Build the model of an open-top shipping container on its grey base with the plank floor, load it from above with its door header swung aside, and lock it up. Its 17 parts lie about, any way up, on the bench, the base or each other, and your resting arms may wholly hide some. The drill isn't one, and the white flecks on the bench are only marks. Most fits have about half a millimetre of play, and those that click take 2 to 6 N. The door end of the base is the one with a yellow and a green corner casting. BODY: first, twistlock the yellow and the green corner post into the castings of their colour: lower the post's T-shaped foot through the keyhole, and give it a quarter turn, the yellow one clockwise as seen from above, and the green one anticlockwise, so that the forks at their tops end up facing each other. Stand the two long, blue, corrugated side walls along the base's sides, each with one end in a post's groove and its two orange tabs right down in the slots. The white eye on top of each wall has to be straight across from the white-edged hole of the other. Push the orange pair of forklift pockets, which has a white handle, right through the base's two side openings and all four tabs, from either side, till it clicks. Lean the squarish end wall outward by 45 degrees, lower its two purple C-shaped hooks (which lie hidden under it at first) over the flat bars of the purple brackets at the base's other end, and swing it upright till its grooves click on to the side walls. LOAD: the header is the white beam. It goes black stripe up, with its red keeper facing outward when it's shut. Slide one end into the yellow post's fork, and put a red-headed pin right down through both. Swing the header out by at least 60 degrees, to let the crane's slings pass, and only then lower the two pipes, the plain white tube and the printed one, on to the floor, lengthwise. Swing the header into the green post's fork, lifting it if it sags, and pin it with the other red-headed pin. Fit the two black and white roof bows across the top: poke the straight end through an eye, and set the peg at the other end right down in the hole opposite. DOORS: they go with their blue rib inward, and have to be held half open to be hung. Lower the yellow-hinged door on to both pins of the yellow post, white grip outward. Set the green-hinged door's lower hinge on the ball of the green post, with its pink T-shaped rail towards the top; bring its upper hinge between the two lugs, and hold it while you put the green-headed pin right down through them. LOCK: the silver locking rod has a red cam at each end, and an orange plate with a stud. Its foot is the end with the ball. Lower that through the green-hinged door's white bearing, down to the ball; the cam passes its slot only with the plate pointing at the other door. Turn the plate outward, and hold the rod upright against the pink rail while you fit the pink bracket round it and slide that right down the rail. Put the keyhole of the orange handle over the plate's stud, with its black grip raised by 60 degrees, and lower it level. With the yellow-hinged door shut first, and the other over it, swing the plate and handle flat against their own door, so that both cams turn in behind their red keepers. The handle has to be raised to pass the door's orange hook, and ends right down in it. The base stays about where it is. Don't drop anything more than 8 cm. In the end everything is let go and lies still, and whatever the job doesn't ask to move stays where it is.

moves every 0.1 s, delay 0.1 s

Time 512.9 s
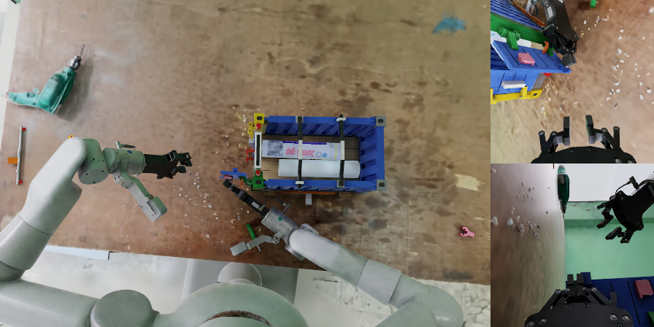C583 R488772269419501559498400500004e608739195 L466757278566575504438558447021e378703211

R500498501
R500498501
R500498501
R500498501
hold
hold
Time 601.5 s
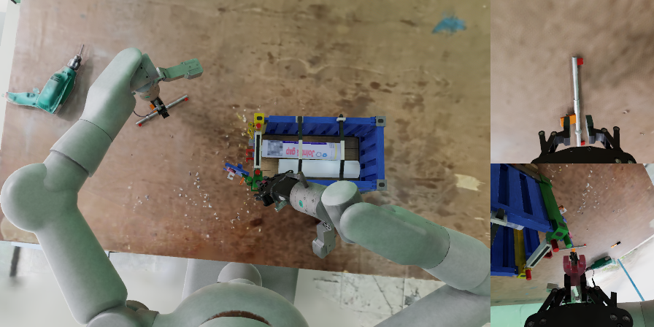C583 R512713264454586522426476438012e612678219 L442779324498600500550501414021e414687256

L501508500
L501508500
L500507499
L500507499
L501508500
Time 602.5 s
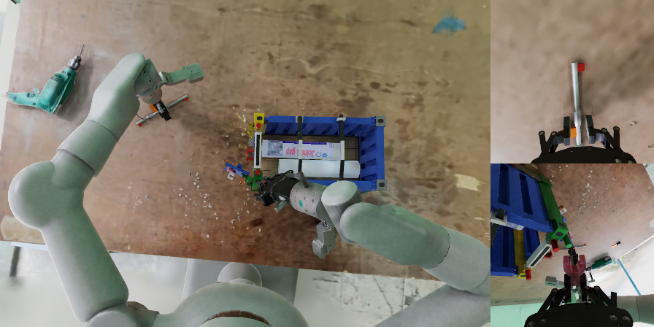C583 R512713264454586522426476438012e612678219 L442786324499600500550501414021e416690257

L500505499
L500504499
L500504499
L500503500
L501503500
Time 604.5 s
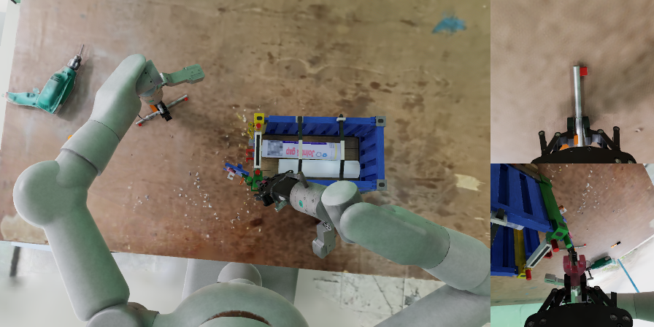C583 R512713264454586522426476438012e612678219 L442789324499600500551501414009e417691258

L500502500501500500491
L500501500500500500491
L500501500500500500491
hold
hold
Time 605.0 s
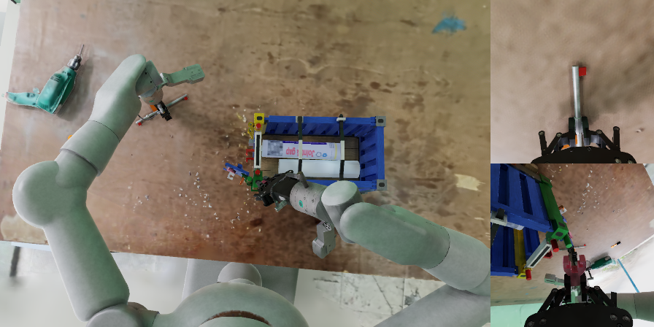C583 R512713264454586522426476438012e612678219 L442789325498600501550502414009e416691257

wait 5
L500497499
L500493499
L500481500
L499471501
L499465502
L499465502
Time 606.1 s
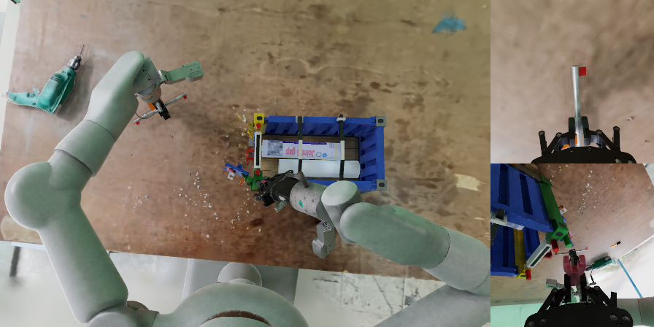C583 R512713264454586522426476438012e612678219 L442780324498600500550501414009e415687257

L500479502
L500492502
hold
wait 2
L503494499505504497491
L507488498510509493491
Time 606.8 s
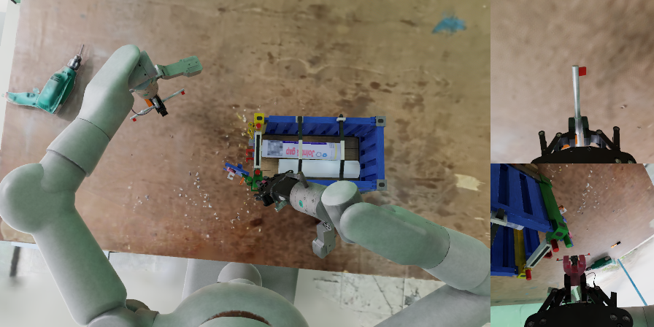C583 R512713264454586522426476438012e612678219 L443773324501600505547504412009e410683253

L510485497512511490491
L512486497512510490491
L512488496512509490491
L513489495513508489491
L513489493513507488491
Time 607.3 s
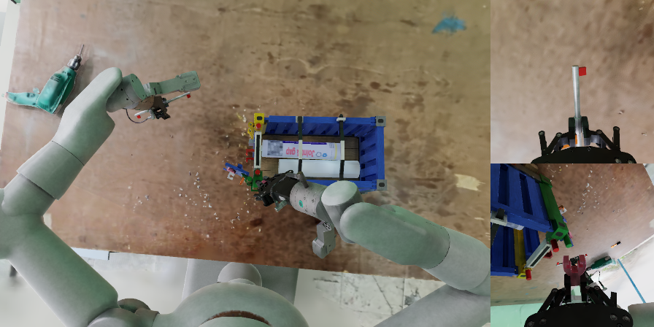C583 R512713264454586522426476438012e612678219 L448768323519595524534517407009e397683243

L513490491513506487491
L512490490513505487491
L511490489512504488491
L511488488512503487491
L510487487513502487491
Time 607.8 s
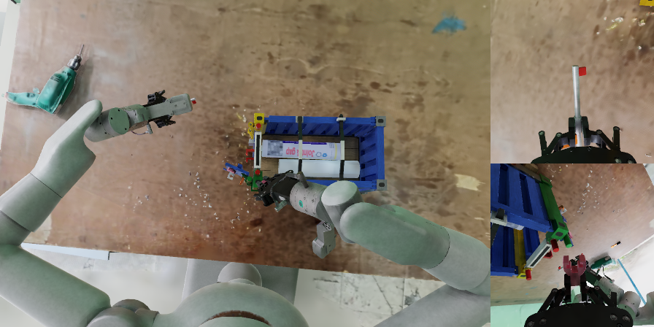C583 R512713264454586522426476438012e612678219 L455762319541580543530532410009e385688228

L507486486513501487491
L506485484513501487491
L504484483513499487491
L503485481512498487491
L504486478511498487491
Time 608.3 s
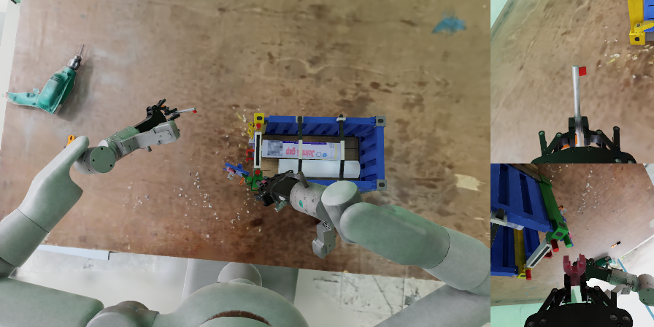C583 R512713264454586522426476438012e612678219 L459753312558556560539545420009e378691211

L504486476511498486491
L508488473510497485491
L510490471508497485491
L515494468505497484491
L518498468504497484491
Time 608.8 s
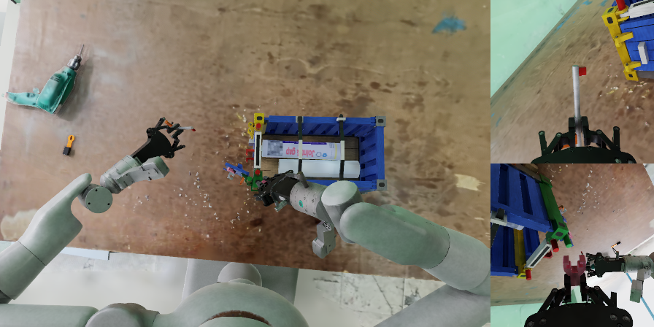C583 R512713264454586522426476438012e612678219 L464745299566527571555546431009e375692200

L513502478501499490491
L515505480499499490491
L520502477499497486491
L520506477498499489491
L520506479497499489491
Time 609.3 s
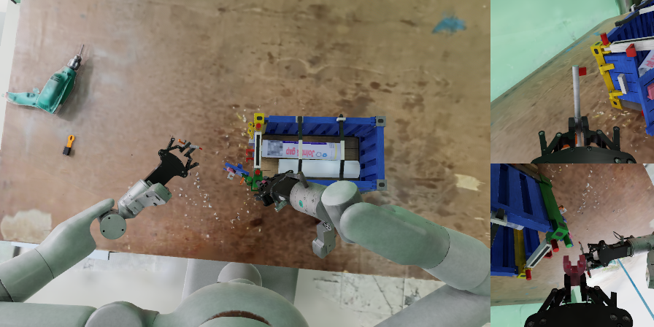C583 R512713264454586522426476438012e612678219 L472746288567511573566535434009e376694203

L523505478497497486491
L522506478497499489491
L523505479497499490491e507518520
L522502481497497488491e508524520
L522503480496498488491
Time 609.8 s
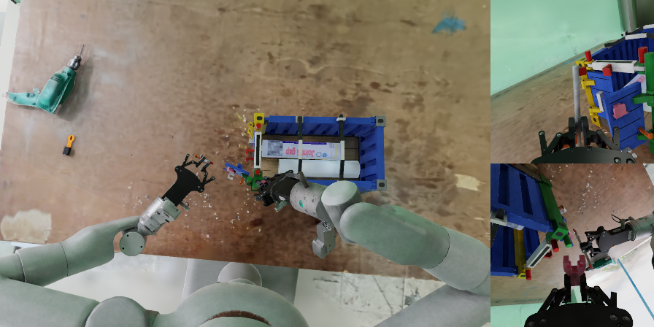C583 R512713264454586522426476438012e612678219 L483746279564499577575518437009e379699214

L513503487497499494491
L511499491499499495491
L510498492499498494491
L512498491499498494491
L509498493499499495491
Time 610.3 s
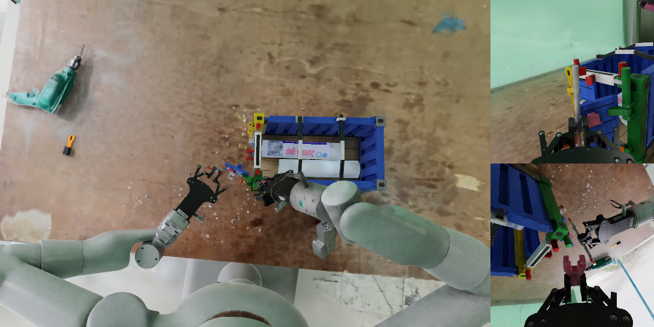C583 R512713264454586522426476438012e612678219 L489746274561494579579508439009e382706220

L508499494499499496491
L506498496499499497491
L506498496499499497491
L505498496500499497491
L506499495500499497491
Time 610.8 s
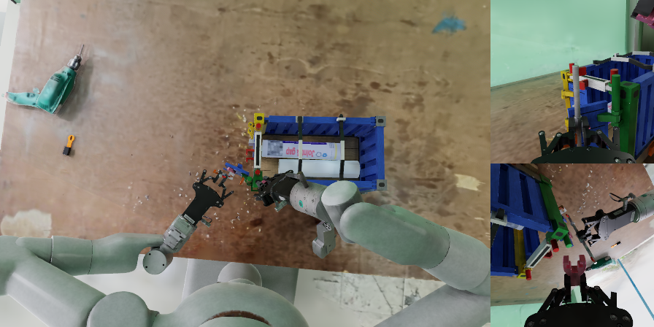C583 R512713264454586522426476438012e612678219 L492745271560491579580503440009e385710223

L504500498
Le499504496
Le498502494
L498501501
hold
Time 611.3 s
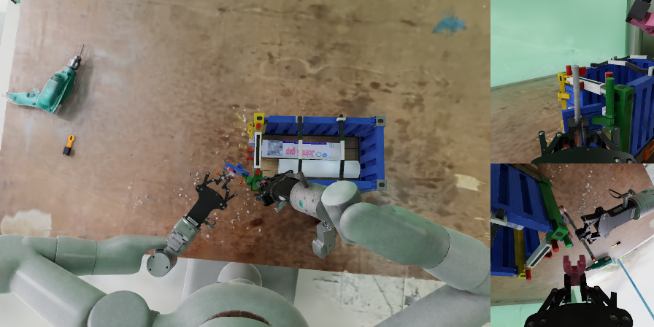C583 R512713264454586522426476438012e612678219 L493745271559490580580502440009e385713224

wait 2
L501502502499501500491
L502504503498503501491
L502502503
L501502503499502501491
L503505503498503501491
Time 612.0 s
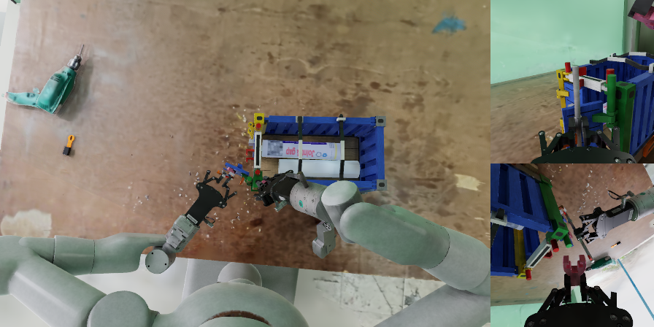C583 R512713264454586522426476438012e612678219 L494746272562493578578501438009e385712223

L502503503
hold
hold
L500501500
L500502500
L501503500
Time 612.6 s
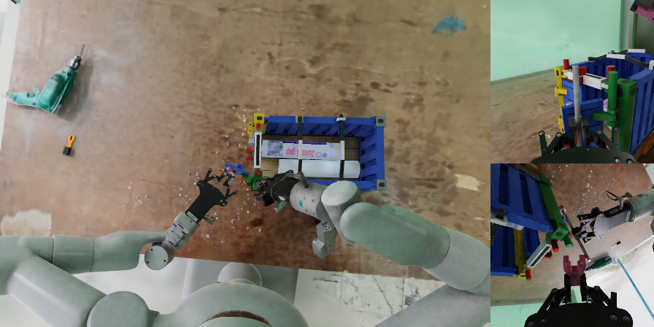C583 R512713264454586522426476438012e612678219 L494748273563494577577501437009e385711224

L501504499
L500504499
L500505499
L500504499
L500503499
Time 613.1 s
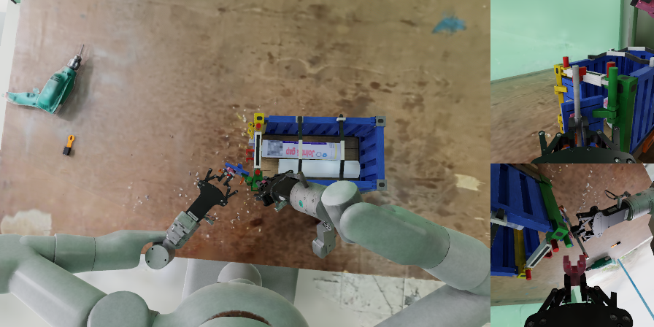C583 R512713264454586522426476438012e612678219 L494749273563494577577501436009e385712224

L500503500
L500504500
L500504499
L500503499
L500504499
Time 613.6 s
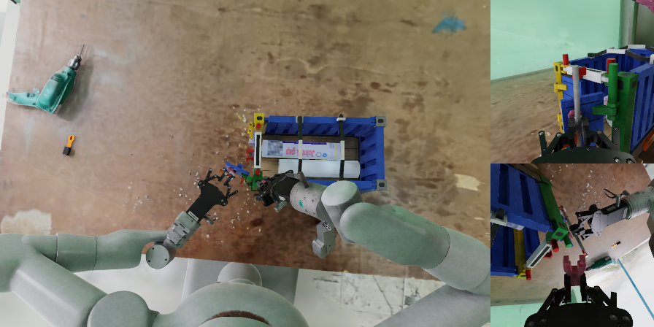C583 R512713264454586522426476438012e612678219 L494750273563494577577501436009e386713225

L500504500
L500505500499500500491
L500505500
L500507500498500501491
L501507500
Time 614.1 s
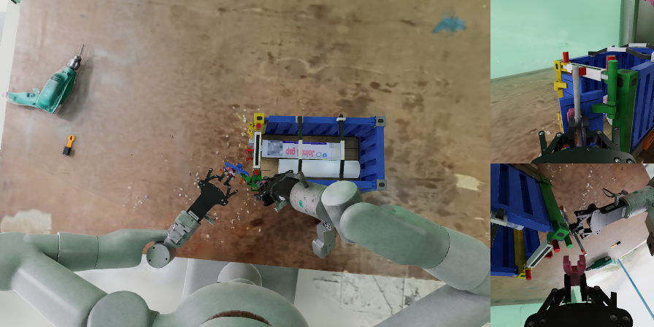C583 R512713264454586522426476438012e612678219 L494752273563495577577500437009e387714225

L501509500
L501508500499500500491
L500505499
L500505499498500501491
L500507500
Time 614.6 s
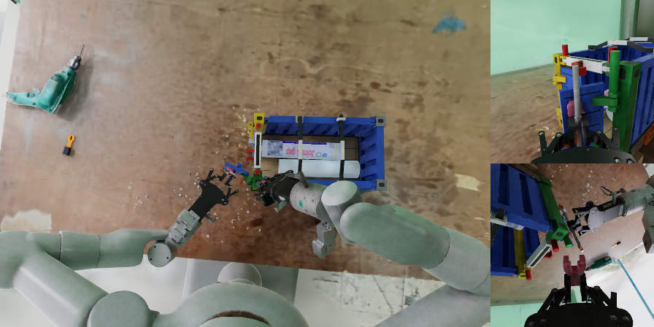C583 R512713264454586522426476438012e612678219 L495755273563497577577500437009e387714226

L500504500
L501505500
L501507500
L500505500e499504496
L500502499e498502495
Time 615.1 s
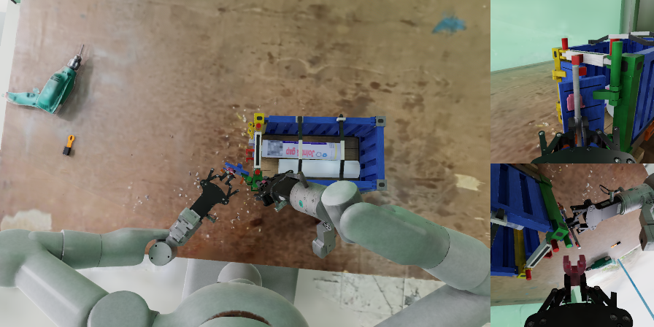C583 R512713264454586522426476438012e612678219 L495757274564498577577500436009e388715226

hold
hold
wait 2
L500500500498501500491
L500501501496501500491
hold
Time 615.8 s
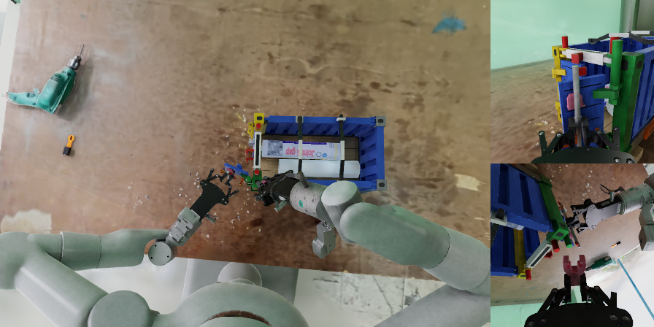C583 R512713264454586522426476438012e612678220 L495757274564500577577498436009e387715225

hold
hold
hold
R499506499505497495490
R497513498510493490490
R493511497511490490490
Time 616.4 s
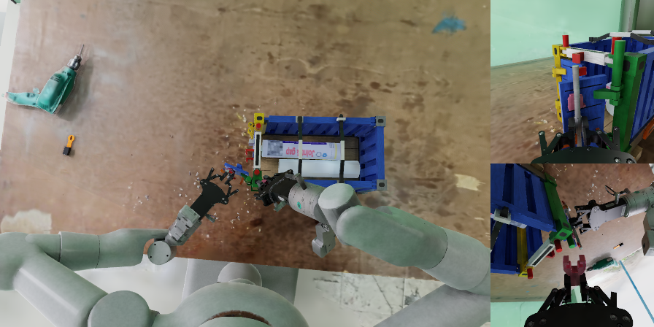C583 R512716264459587526427486433012e611678221 L495758274564500577577497436009e387715225

R491506500511488491490e492487505
R487497503512487494490e491487506
R486491505512486495490
R482487506510486498490
R479486506507486500490
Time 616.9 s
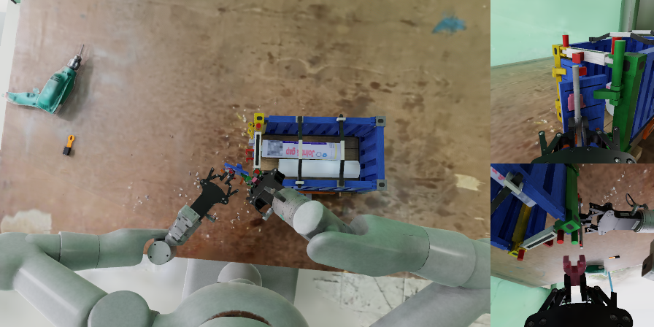C583 R506714266461585535444509418012e606674224 L495758274564501577577497436009e387715225

R477485506506486500490
R479483507506487499490
R477482507506487500490
R476483507505487500490
R474487505504485500490e484490509
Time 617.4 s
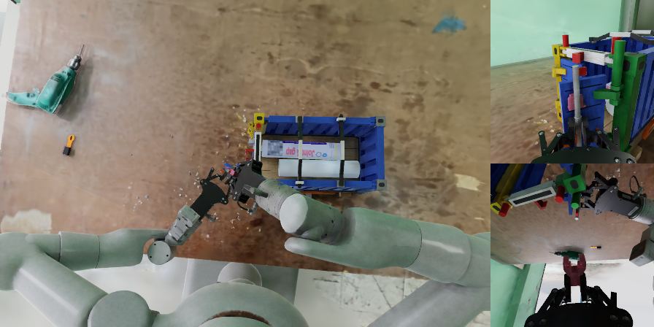C583 R494706270451581533466517407012e600667227 L495758274564501577577497436009e387715225

R473489503504484500490
R473495501503484499490
R471498499503483499490
R475504498503482497490e481472498
R479507497504482495490e480468495
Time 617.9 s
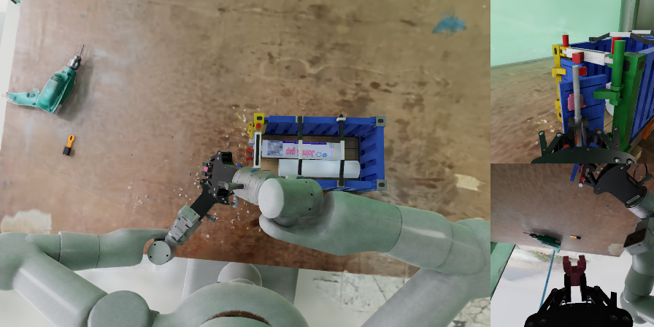C583 R479704269443580520497522403012e591663231 L495758274564501577577497436009e387715225

R486510499505484493490
R487514495504483493490
R490519494503483493490
R492520494503484492490
R496522494502485491490
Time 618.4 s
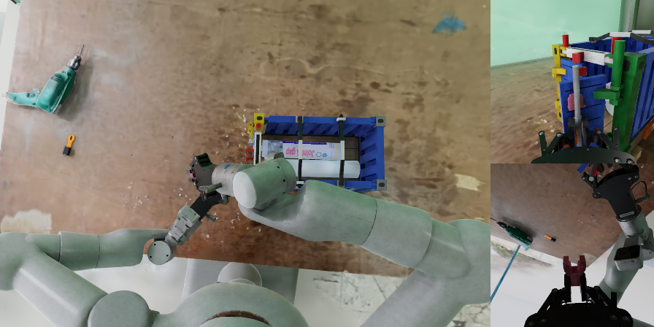C583 R474711267449585510529528408012e582655232 L495758274564501577577497436009e387715225

R498523494502484491490
R501525494503484490490
R503526494503485490490
R505526494502485490490
R507526495502485489490
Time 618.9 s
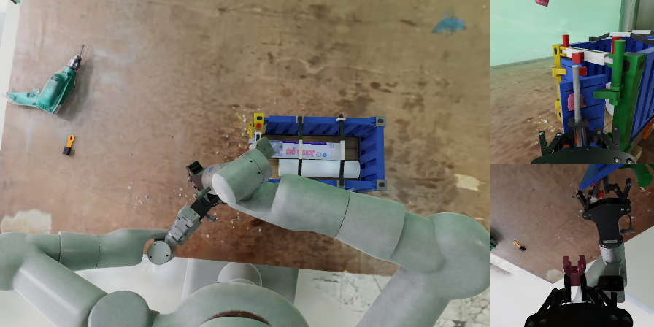C583 R475723264463593501558524422012e573653234 L495758274564501577577497436009e387715225

R510525495502485489490e480491499
R511525495502485489490e479489497
R514524497502486488490
R514523498502486488490
R508514499501492493490
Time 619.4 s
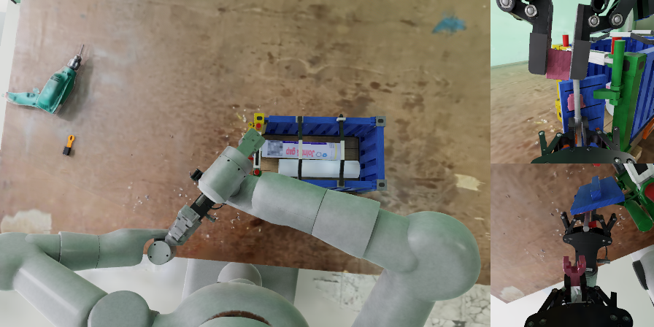C583 R481736262483599497581512442012e564649233 L495758274564501577577497436009e387715225

R508512499501493494490e485489494
R511513500501491493490e482487492
R512512501502491492490
R507507501501495495490
R505506500500496496490
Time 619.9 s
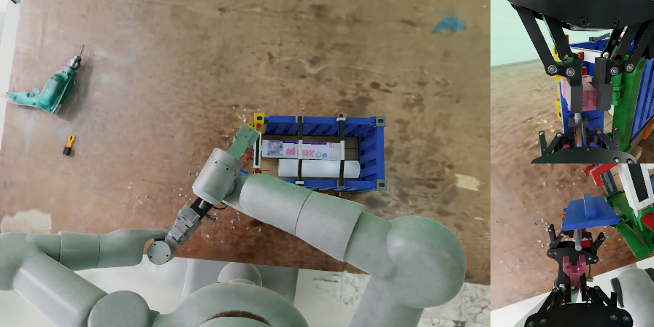C583 R485741261493600497588505452012e558647232 L495758274564501577577497436009e387715225

R506506501501496496490e489494495
R506507500501496496490e489493494
R506505501501496496490
R505505500500496497490
R505505501500497497490
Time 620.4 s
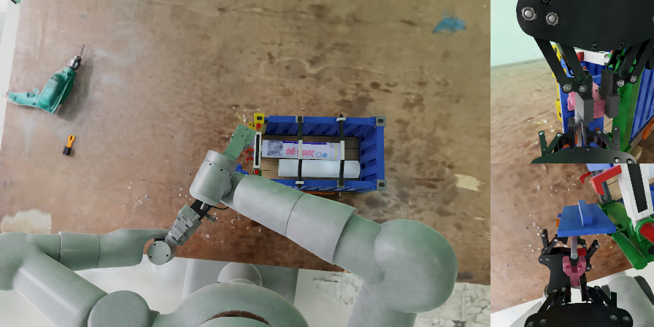C583 R487744261499600497591500459012e554645231 L495758274564501577577497436009e387715225

R506505500500497497490e492496497
R504504500500498498490e492495496
R502501501
hold
hold
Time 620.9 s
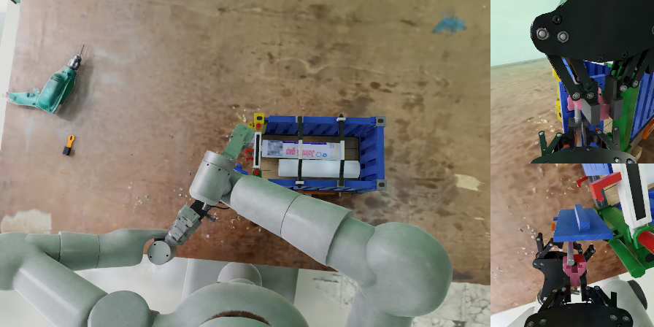C583 R489745261502600497592497462012e552644230 L495758274564501577577497436009e387715225

hold
R500501503501500499490
R499502505503500498490
R499502505503500498490
R500501503
R500500502
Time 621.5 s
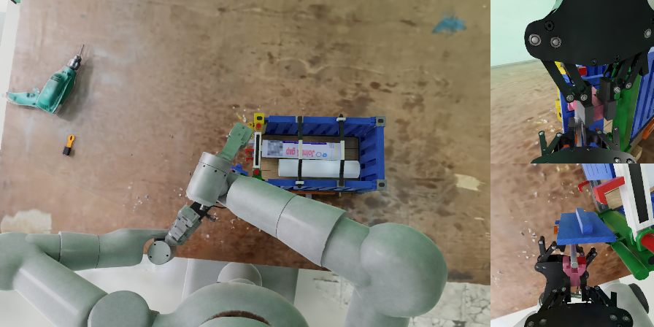C583 R489746263503600500592497461012e551644230 L495758274564501577577497436009e387715225

R501500503
R502500504
R502501504
R502501504
R502500504
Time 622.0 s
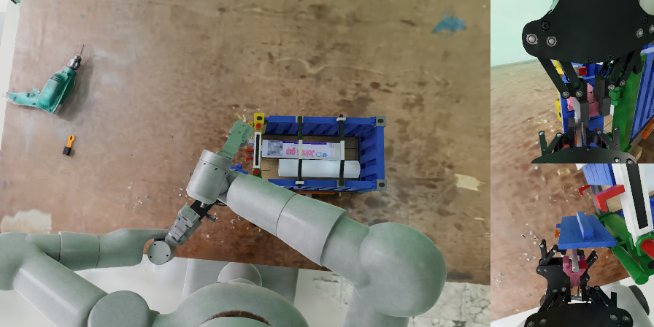C583 R489746264503600500592497461012e550645230 L495758274564501577577497436009e387715225

R503500504
R503500504
R503500504
R502500504
R502500504e497499499
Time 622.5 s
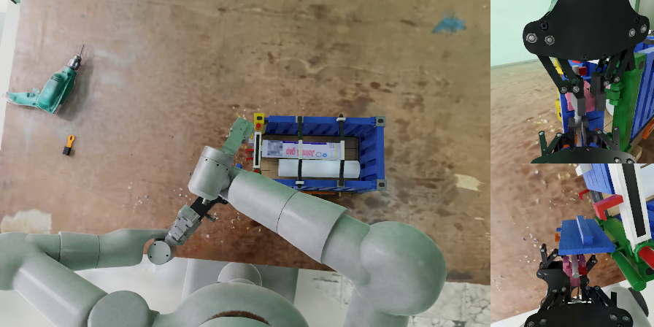C583 R490746266504600500592497461012e550645230 L495758274564501577577497436009e387715225

R502500504e497499498
R502500505
R501500503
hold
hold
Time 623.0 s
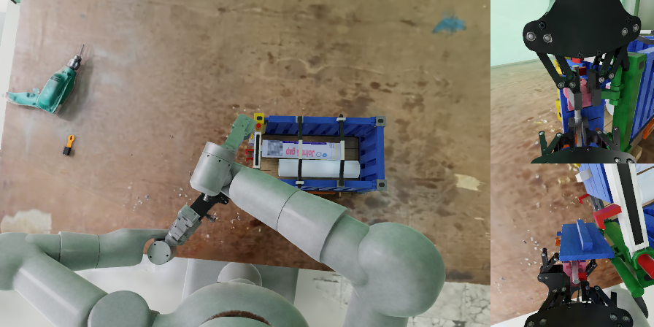C583 R490745268504600500592497461012e550645230 L495758274564501577577497436009e387715225

hold
R500501500498499500490
R500501499496499500490
R500502500
R500502500
R500502499
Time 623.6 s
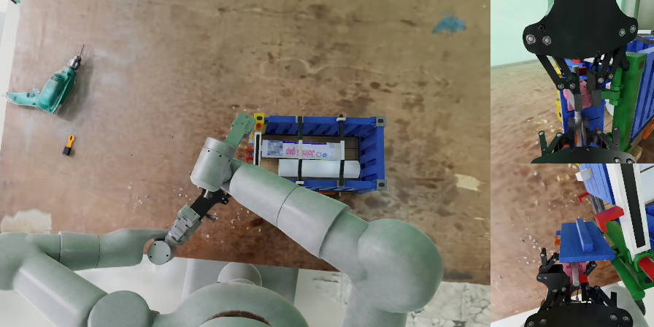C583 R491746268504600497592496462012e550646231 L495758274564501577577497436009e387715225

R500502499
R500503499
R500503500
R500503499
R500504499
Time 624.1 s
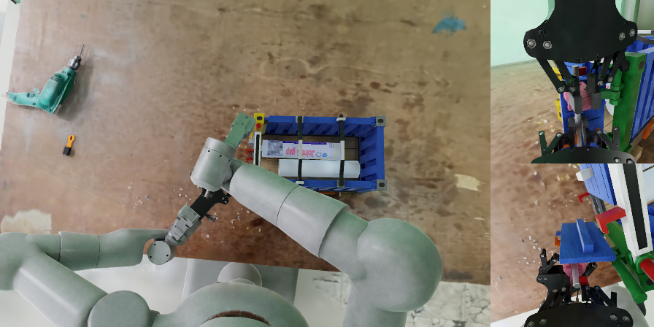C583 R490747268503600497592496462012e550646231 L495758274564501577577497436009e387715225

R500504499
R500505499
R500505499
R500505499
R500505499
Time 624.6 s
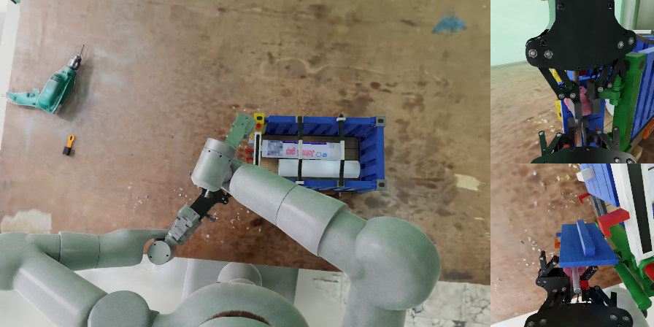C583 R491749268504600497592496462012e550647232 L495758274564501577577497436009e387715225

R500505499
R500505499
R500505499
R500504499
R500502499
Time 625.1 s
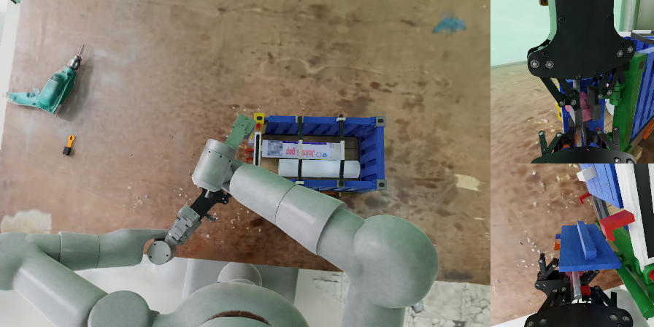C583 R491750268503600497592496462012e549648232 L495758274564501577577497436009e387715225

R500502499
R500502499
R500502499
R500502499
R500502499
R500502499
R501501499
hold
R501501499500499500514
R501501499500499500509
R500500499500500500507
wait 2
